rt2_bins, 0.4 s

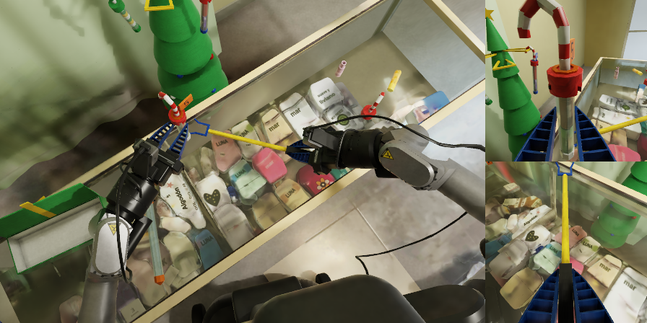R 404 -166 26, 36 65 -67, 87 -49 0, 16. L 496 101 155, 72 -69 -7, -70 -72 -1, 23. Camera 186 31 910, 25 -6 -97, -25 -97 0

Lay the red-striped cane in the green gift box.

0 128 128 124 128 128 128 255 128 128 128 128 128 128 255
